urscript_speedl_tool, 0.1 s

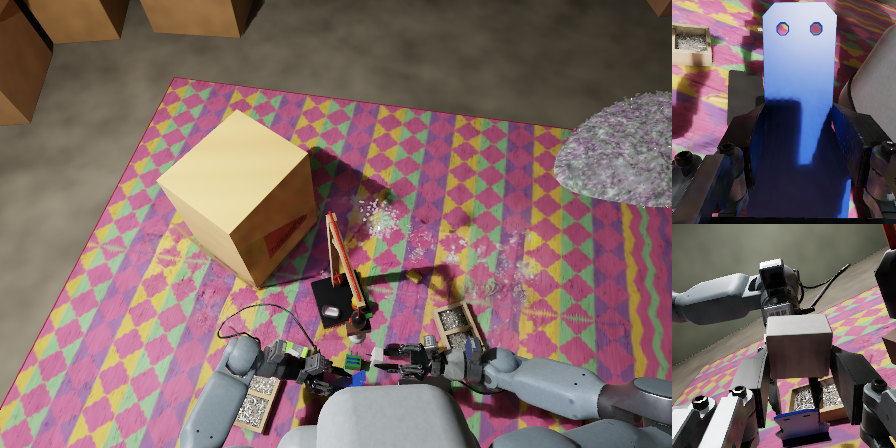R 80 1117 222, -100 2 8, 8 42 90, 38. L 4 1227 180, 90 39 -17, -5 -29 -95, 42. Camera 1476, -2 88 48, 100 2 0

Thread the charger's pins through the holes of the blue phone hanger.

speedl(in_tool([-0.004, 0.001, -0.004, 0.00, 0.00, 0.00]), a=5) # right
rq_move(255) # right
speedl(in_tool([0.109, -0.013, -0.025, -0.11, 0.63, -0.18]), a=5) # left
rq_move(255) # left
